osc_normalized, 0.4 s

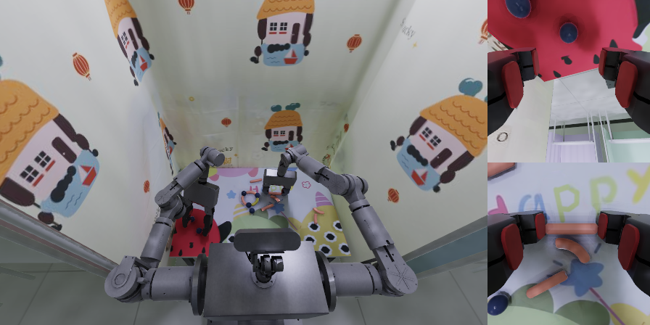R 587 -159 21, 21 -2 -98, -14 -99 -1, 85. L 324 311 82, -46 20 -87, -44 -90 3, 106. Camera -124 56 1162, 65 -1 -76, -2 -100 0

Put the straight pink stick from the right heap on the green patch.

[0.001, -0.007, 0.025, 0.000, 0.000, 0.000, 0.00, 0.000, 0.000, 0.000, 0.000, 0.000, 0.000, -1.00]
